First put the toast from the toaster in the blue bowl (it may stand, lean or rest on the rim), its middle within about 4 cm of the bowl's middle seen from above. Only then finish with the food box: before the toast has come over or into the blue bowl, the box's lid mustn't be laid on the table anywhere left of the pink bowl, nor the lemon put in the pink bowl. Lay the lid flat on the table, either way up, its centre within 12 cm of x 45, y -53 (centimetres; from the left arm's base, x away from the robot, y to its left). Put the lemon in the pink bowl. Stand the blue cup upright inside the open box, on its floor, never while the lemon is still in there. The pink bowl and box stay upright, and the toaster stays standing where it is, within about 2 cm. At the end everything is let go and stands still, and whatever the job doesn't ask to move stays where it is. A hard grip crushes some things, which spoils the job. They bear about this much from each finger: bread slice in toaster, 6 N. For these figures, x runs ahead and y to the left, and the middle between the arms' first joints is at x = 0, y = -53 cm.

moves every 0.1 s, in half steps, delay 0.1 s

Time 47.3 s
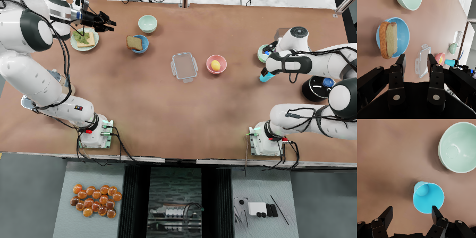C573 R642745401512599506585487551075e635609302 L409721464579559518557419513039e375613355

R504494519503494501500
R505494516501494502500
R504496514
R502496511
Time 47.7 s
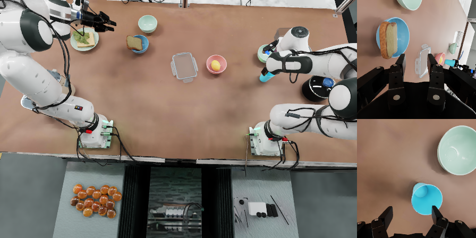C573 R642744403512599507584486553075e636609302 L409721464579559518557419513039e375613355

R498498508
R496502505
R497504502
R496504500
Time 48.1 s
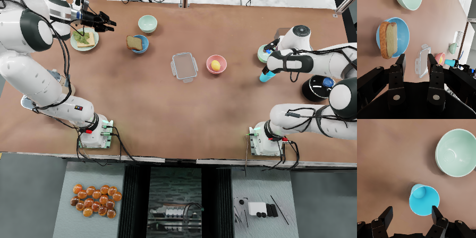C573 R643743404511599508583486553075e636609303 L409721464579559518557419513039e375613355

R497506499
R497504499
R497504499
hold
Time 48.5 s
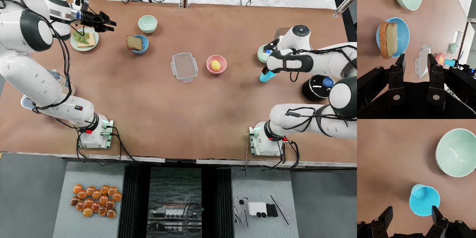C573 R643744404511599507583486553075e636609303 L409721464579559518557419513039e375613355

hold
hold
hold
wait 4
R499512498500502500466
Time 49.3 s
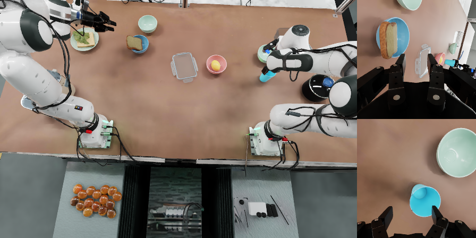C573 R642744404511599507583487554075e636609304 L409721464579559518557419513039e375613355

R500524500500502500466
R500544500502502499468
R501560502503502501486
R501566502
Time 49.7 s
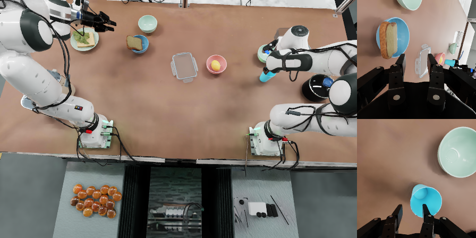C573 R642746404511599506583487554041e636609307 L409721464579559518557419513039e375613355

R504564500
R506556499
R506546499
R506532499
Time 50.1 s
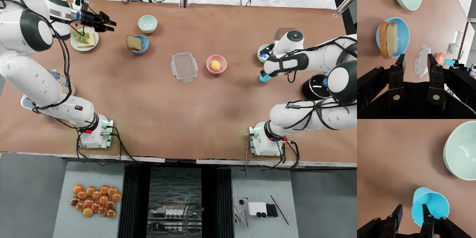C573 R642754404510599506583488555041e637608315 L409721464579559518557419513039e375613355

R504520500
R503510501
R503504501
hold
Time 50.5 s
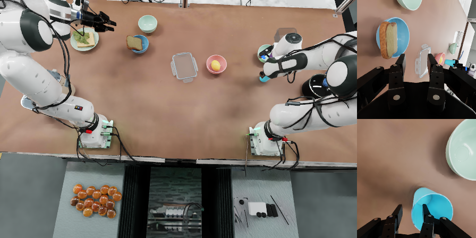C573 R642757404510599506583488555041e637609319 L409721464579559518557419513039e375613355

hold
R502504499
R501504495
R501504495
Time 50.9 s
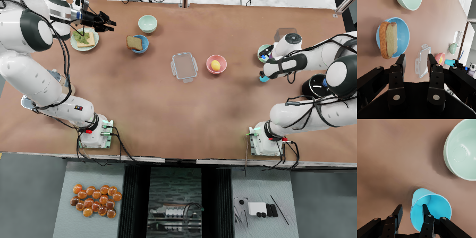C573 R642757405511599507584487553041e637609319 L409721464579559518557419513039e375613355

R500502496
hold
hold
hold
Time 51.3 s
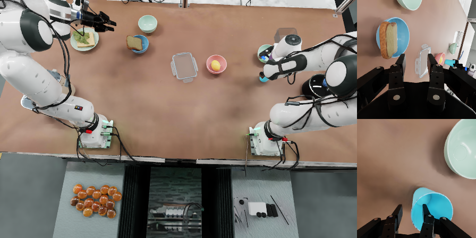C573 R642758404511599507584487553041e637609319 L409721464579559518557419513039e375613355

R500498500500498500460
R500498500500498500460
R500498500500498500461
R500498500500500500478
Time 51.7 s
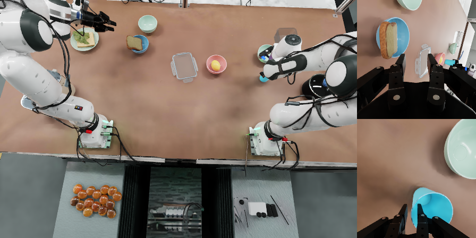C573 R642758404511599507584487553014e637609319 L409721464579559518557419513039e375613355

R500498500500500500494
R500498500500500500494
R500498500500500500494
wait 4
R500482500
R500466500
R500434500
R498406501
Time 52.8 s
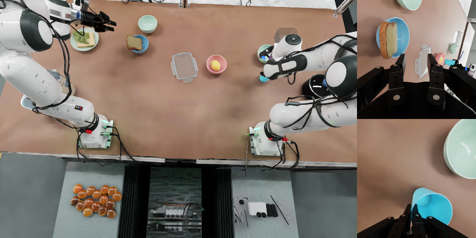C573 R643757404511599507584487553005e636609317 L409721464579559518557419513039e375613355

R497386499
R495378499
R492394495
R490416492
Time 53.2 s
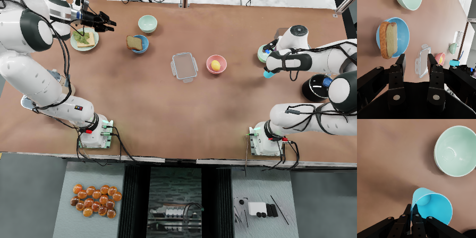C573 R644744405513599507584485552005e636609306 L409721464579559518557419513039e375613355

R489446493500496504494
R489470493499496505494
R488484495497496507494
R488490495497498507494
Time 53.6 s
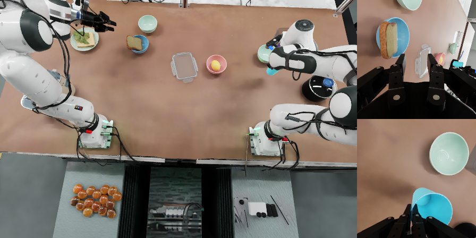C573 R644736405514599508584484552005e636610297 L409721464579559518557419513039e375613355

R489490497497498507494
R487490498497498507494
R490490499499498505494
R493492500
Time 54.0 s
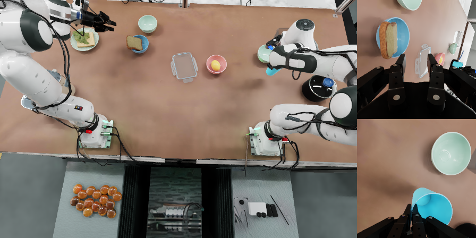C573 R643736404512599507584486553005e636610297 L409721464579559518557419513039e375613355

R497494499
R499496498
hold
hold
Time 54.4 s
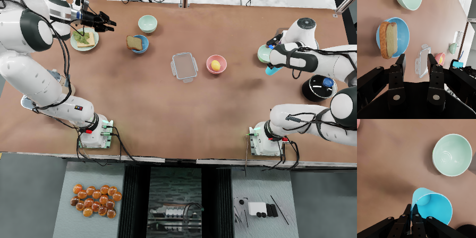C573 R642735404511599507584487553005e636610296 L409721464579559518557419513039e375613355

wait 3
R513500513
R523496531
R547490563
R567486593
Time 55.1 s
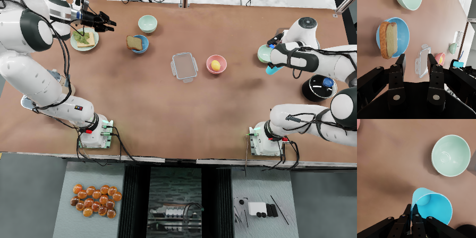C573 R643734405511599508584487553005e636610297 L409721464579559518557419513039e375613355

R592492627
R608502650493500497494
R620518666492500495494
R625530675490500494494
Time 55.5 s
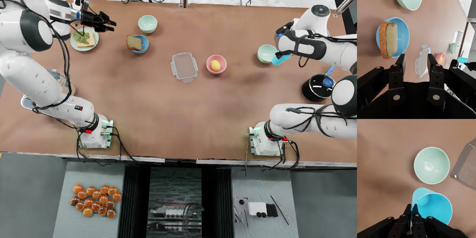C573 R653727420509599511584486553005e638609306 L409721464579559518557419513039e375613355

R626538677490500494494
R624540678490500494494
R622540679491500496494
R620540678492500498494
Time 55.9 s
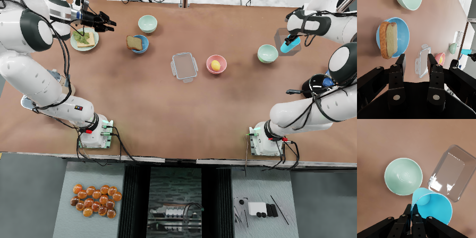C573 R670726442510599510584486553005e642610329 L409721464579559518557419513039e375613355

R612554669493500500494
R604568659495500499494
R579606621495500499494
R554640587493500500494
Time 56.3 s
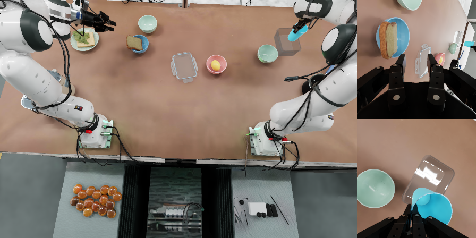C573 R685728463511599510583485553005e647617349 L409721464579559518557419513039e375613355

R531652552494502501494
R519648535
R513624525
R511600519
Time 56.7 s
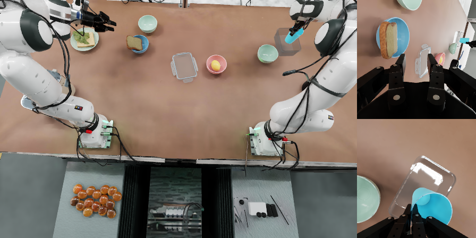C573 R689743470511599507583487554005e650625362 L409721464579559518557419513039e375613355

R509582515
R508576514
R508564514
R507558512
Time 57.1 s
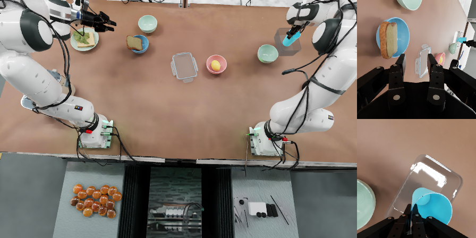C573 R689750470511599507583487554005e651628365 L409721464579559518557419513039e375613355

R507552512
R507548512
R507546512
R507546512
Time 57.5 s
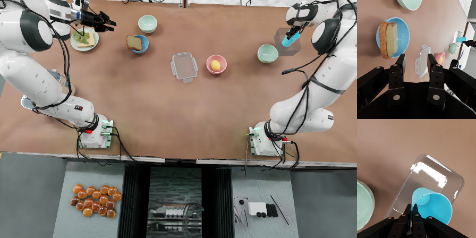C573 R689751471511599507583487554005e651629366 L409721464579559518557419513039e375613355

R506544510
R502536508
R500522507
R498508504
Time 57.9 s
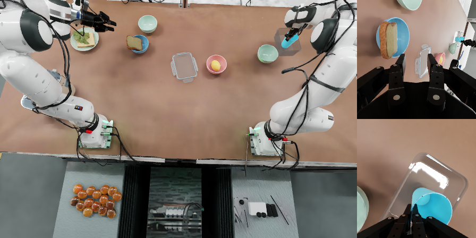C573 R690756472511599507583487554005e652631368 L409721464579559518557419513039e375613355

hold
R498502497
R498500497
R498500497
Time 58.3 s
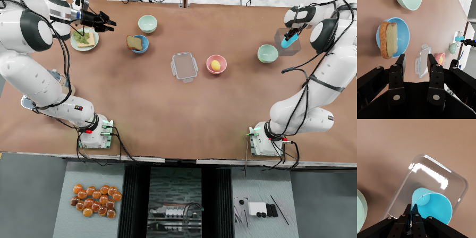C573 R690757473511599507584487553005e652632369 L409721464579559518557419513039e375613355

R500500496
R500500496
R500500496
R500500496
R500500496
R500500496
R500500496499498498534
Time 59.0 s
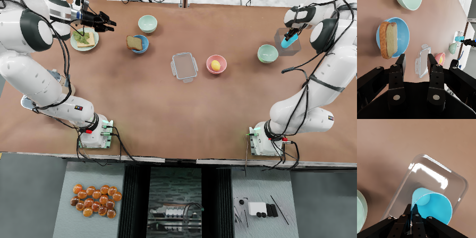C573 R690757473511599507584487553005e652632369 L409721464579559518557419513039e375613355

R500500496499498498534
R500500496499498498533
R500498496499498498519
R501496497499500498506
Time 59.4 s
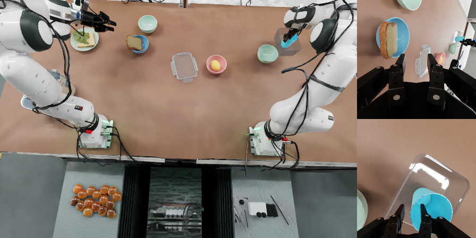C573 R690757472511599507584487553036e652632369 L409721464579559518557419513039e375613355

R501494497
R501494497
R501494497
R501494497
R501494497
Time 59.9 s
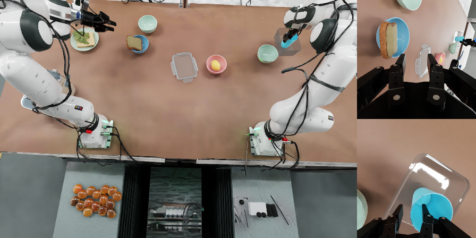C573 R690757472511599507584487553039e652632369 L409721464579559518557419513039e375613355

R499494498
R499494498
R496476498
R495460496
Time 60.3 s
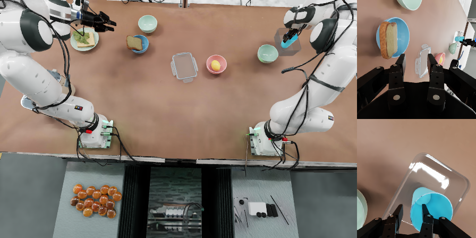C573 R690757472511599507584487553039e652632369 L409721464579559518557419513039e375613355

R495434496
R495416496
R498392497
R500376500
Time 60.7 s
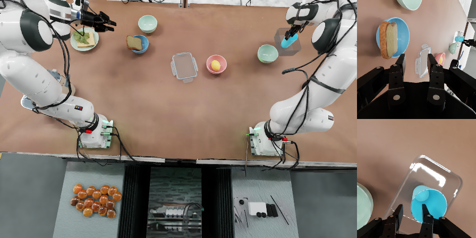C573 R690749472511599506584487553039e651629366 L409721464579559518557419513039e375613355

R503376501
R502382503
R503410505
R503434505
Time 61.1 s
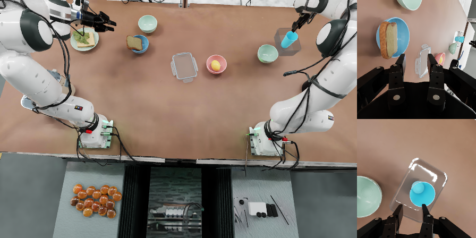C573 R690730471512599506584487552039e650623359 L409721464579559518557419513039e375613355

R502466508
R502488508
R502498508
R502502508
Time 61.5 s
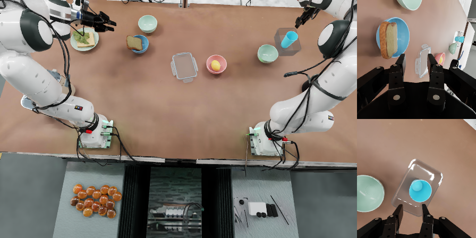C573 R690724471512599507585487552039e649622357 L409721464579559518557419513039e375613355

R502502508
R502502508
R502502508
R502502508
R502502508
R501504506
R501504506
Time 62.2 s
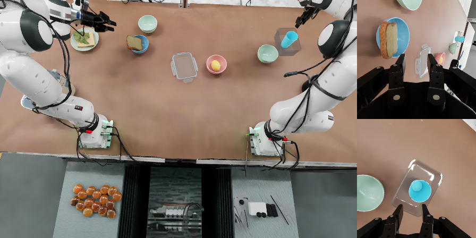C573 R690724471512599507584486553039e649622357 L409721464579559518557419513039e375613355

R500506504
R500506504
R499504503
hold
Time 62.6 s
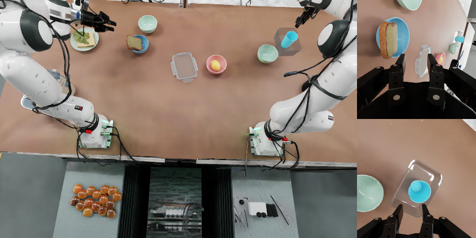C573 R690724472512599507584487553039e650622357 L409721464579559518557419513039e375613355

hold
hold
hold
hold
